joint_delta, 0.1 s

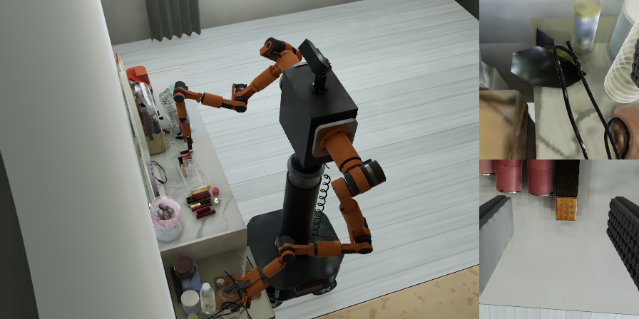R joints 125 -71 -81 -72 10 112 -22, 432 -477 72, -5 0 -100, 11 -99 0, 51. L joints -67 -89 105 -116 20 48 -19, 463 401 63, 73 3 -68, 1 -100 -3, 72. Torso joints 52. Base. Camera 651 1168 1839, -19 -63 -76, -96 29 0

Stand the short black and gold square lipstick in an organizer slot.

R496502500514501484494502
